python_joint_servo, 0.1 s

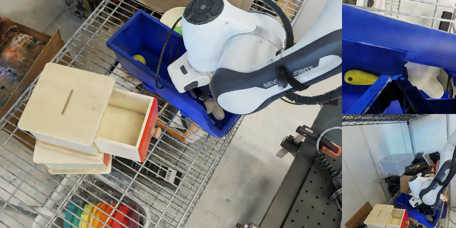R joints -27 46 22 -106 -31 136 -88, 570 -70 36, -18 -6 -98, -96 -23 19, 47. Camera 453 290 823, 23 -32 -92, -81 -58 0
arm.servo_j([-0.479, 0.808, 0.384, -1.858, -0.549, 2.381, -1.542])
arm.gripper.move(0.047)

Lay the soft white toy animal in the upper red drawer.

arm.servo_j([-0.480, 0.801, 0.388, -1.857, -0.542, 2.371, -1.542])
arm.gripper.move(0.006)
